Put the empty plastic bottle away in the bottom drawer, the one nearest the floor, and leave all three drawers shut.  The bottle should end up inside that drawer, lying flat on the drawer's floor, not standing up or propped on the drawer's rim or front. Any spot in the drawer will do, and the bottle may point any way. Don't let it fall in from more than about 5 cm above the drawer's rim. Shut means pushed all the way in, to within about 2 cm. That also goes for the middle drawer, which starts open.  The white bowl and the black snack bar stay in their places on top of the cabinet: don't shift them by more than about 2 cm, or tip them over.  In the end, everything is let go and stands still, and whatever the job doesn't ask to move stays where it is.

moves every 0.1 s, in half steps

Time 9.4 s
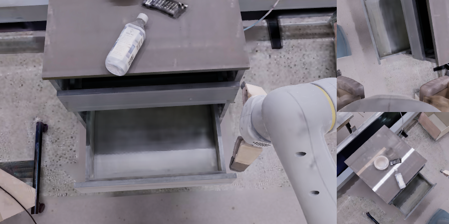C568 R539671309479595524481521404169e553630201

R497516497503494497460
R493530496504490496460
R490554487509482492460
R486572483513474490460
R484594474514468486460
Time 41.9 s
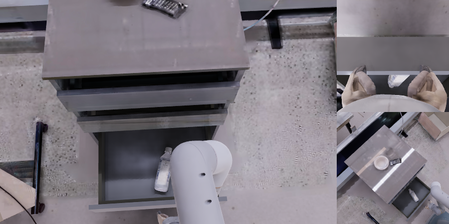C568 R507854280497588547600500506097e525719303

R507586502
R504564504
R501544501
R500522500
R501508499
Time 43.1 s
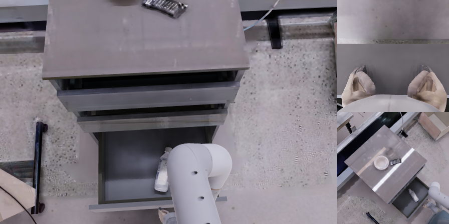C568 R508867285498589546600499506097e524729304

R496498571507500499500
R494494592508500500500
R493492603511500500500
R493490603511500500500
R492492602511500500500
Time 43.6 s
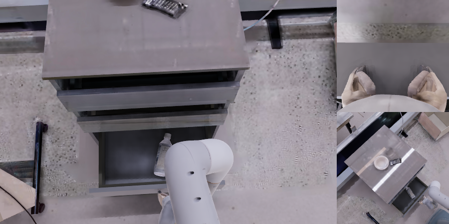C568 R507867305498587550600499506097e523722305

R492492599510500502500
R493492600510500502500
R492492599510500499500
R492492599510500499500
R492492599508500500500
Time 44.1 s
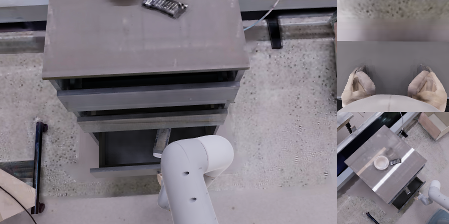C568 R506867327498584555600499506097e521718305

R492492599510500502500
R492490599510500502500
R492492599508500500500
R493494597510500499500
R492494590510502499500
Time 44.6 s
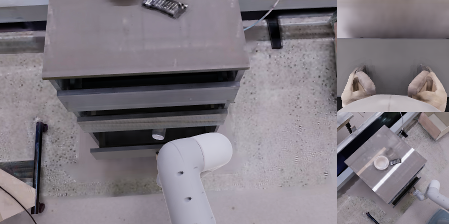C568 R504867349497580560600499506097e519718306

R492494582508500500500
R494496561
R498496544
R498498530
R498498527
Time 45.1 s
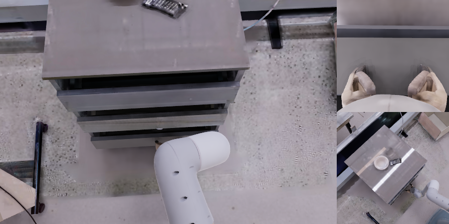C568 R503866361497579562600499506098e518719306

R498498518
R498498510
R498498504
R498498504
R498498504
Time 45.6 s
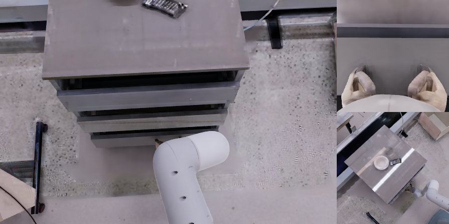C568 R503866362497579562600499506098e517719306

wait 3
R500490492
R500484480
R502474459
R507470441
R507460427
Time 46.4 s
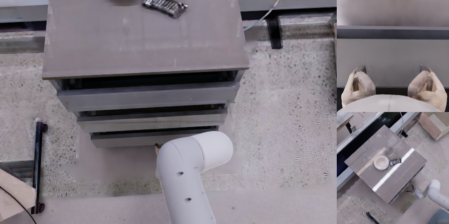C568 R503862356497578563600499506098e520715306

R508452418
R505456427
R504462438
R504474455
R505482468
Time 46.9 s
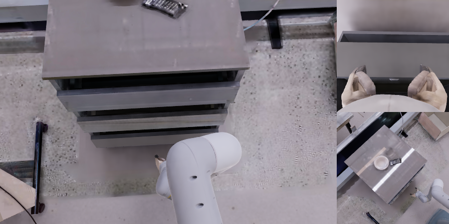C568 R504852340497578563600499506098e525707302

R505492482
R504498490
R503500494
R503502494
R503502497
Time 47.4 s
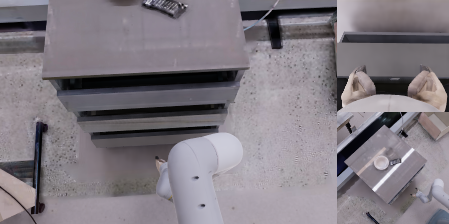C568 R504851338497578563600499506098e526706302

R503500497
R503500497
R502502496
R502502496
R502502496
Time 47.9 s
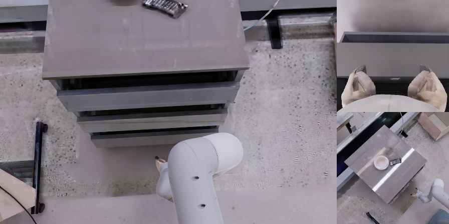C568 R504851338497578563600499506098e526706302

R502502496
R502502496
hold
hold
hold
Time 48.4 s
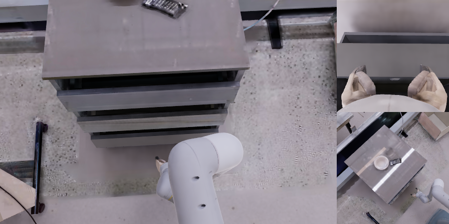C568 R505851338497578562600499506098e526706302

hold
hold
hold
hold
hold
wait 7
done
